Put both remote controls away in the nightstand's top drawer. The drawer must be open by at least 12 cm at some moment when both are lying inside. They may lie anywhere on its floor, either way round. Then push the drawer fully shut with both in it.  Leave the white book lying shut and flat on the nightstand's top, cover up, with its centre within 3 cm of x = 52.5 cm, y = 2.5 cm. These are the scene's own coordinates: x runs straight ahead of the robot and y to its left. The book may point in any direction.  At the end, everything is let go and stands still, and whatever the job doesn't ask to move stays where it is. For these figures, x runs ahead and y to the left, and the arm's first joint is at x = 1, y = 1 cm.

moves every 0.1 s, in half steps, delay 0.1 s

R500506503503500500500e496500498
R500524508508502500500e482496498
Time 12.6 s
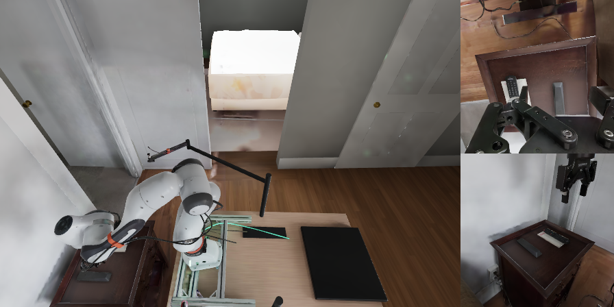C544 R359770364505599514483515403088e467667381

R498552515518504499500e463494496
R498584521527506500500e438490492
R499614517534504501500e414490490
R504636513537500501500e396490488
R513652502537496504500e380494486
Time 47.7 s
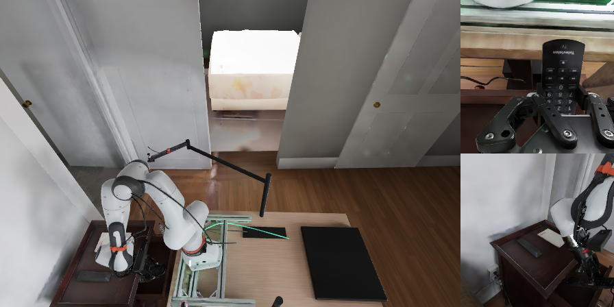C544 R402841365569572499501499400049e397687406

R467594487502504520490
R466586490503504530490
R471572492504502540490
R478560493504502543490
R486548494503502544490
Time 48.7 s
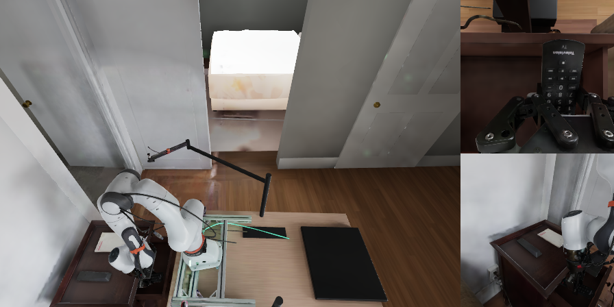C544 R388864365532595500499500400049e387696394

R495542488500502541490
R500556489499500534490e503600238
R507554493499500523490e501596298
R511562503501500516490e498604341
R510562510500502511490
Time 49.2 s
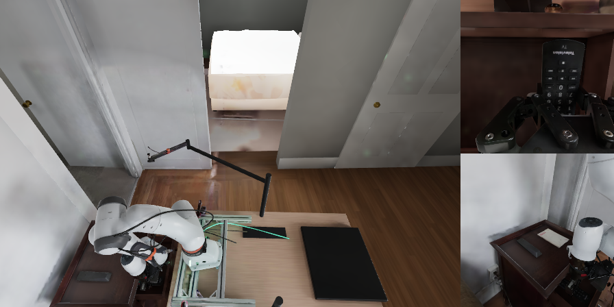C544 R386869362510600500500500400049e386703361

R505558514500504508490
R504548516498502507490
R504540516500500506490
R504534513e488552478
R505530512498498504490e488546484
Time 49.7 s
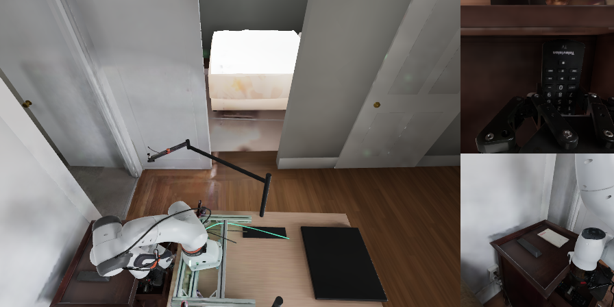C544 R386877363505600501499501400049e386714348

R507530507497498506490
R511530503
R513532505e488546490
R514526503e487536495
R513520502
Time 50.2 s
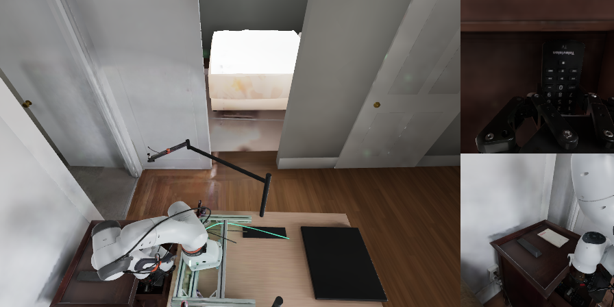C544 R385881363502600501499501400049e385719346

R511512503
R510510505
R511508506
R511508506
R513508505
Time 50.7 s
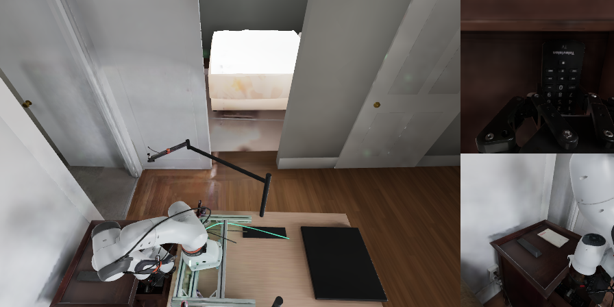C544 R385882363502600501499501400049e385720346

R511506503
R507502502
hold
hold
hold
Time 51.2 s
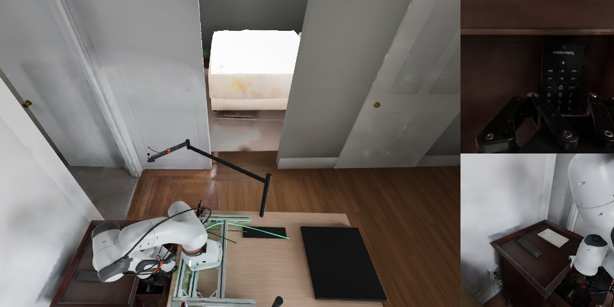C544 R386883364502600499499499400049e384723346

R503500500501500501517
R503500500501500501517
R503500500501500501517
R500498500501500501511
hold
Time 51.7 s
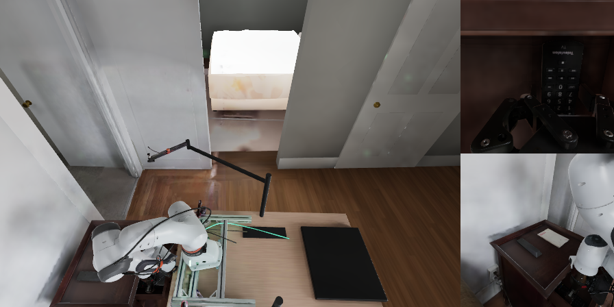C544 R387883364502600499499499400065e384723346

hold
hold
hold
hold
hold
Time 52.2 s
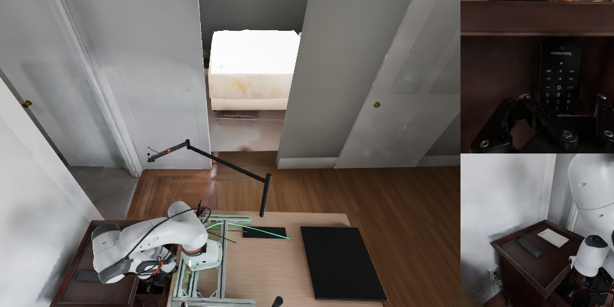C544 R387883363501600500499500400066e384722345

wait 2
R500472503
R501444501
R504402499
R505366493e552332571
R507340493499498496500e577294601
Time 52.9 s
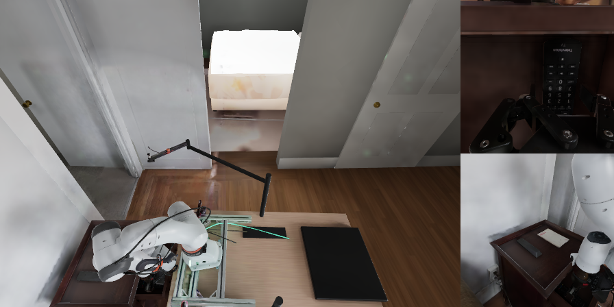C544 R386877364500600500499500400066e387716347

R511326498502500493500
R507318502500500494500
R506360503
R503358506
R473372509500500497512
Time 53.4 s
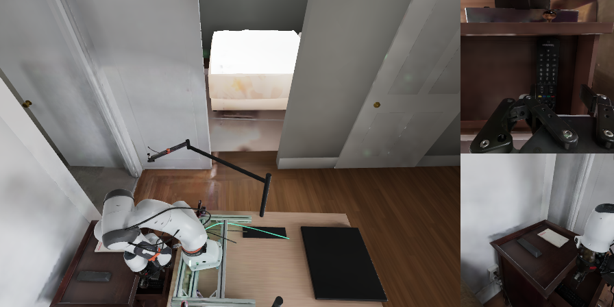C544 R386853363502600499498499400066e400687363

R439372510501500499512
R405398518504500502510e611426620
R383420527506500503500e578454584
R373438531507498502500e545476554
R369458526507498502500
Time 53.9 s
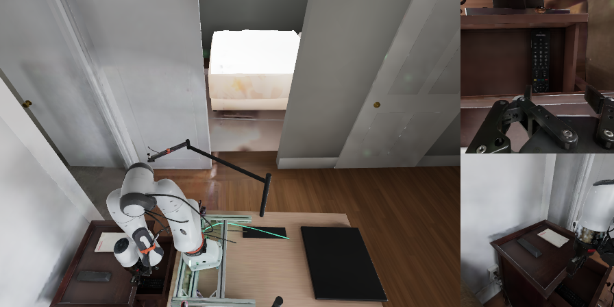C544 R378838361502600497497497400078e414673384

R378476518
R388490508
R422500501
R422504501502500496500
R416506501
